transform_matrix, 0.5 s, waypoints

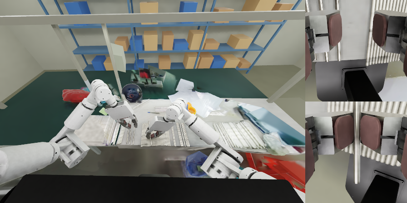R 443 39 50, -3 41 -91, 11 -90 -41, 16. L 504 179 119, 1 -26 -97, 4 -96 26, 48. Base. Camera 63 -2 886, 69 2 -73, 2 -100 -1
right matrix: 0.993 0.114 -0.028 0.443 0.115 -0.905 0.410 0.039 0.022 -0.410 -0.912 0.050; gripper: 0.016
left matrix: 0.999 0.037 0.014 0.504 0.040 -0.965 -0.261 0.179 0.004 0.261 -0.965 0.119; gripper: 0.048
base: 0.000 0.000 0.000

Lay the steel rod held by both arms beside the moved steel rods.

right matrix: 0.999 0.045 -0.026 0.452 0.052 -0.822 0.567 0.170 0.004 -0.567 -0.823 0.061; gripper: 0.015
left matrix: 0.999 0.038 0.014 0.504 0.040 -0.965 -0.260 0.179 0.004 0.261 -0.965 0.119; gripper: 0.044
base: 0.000 0.000 0.002
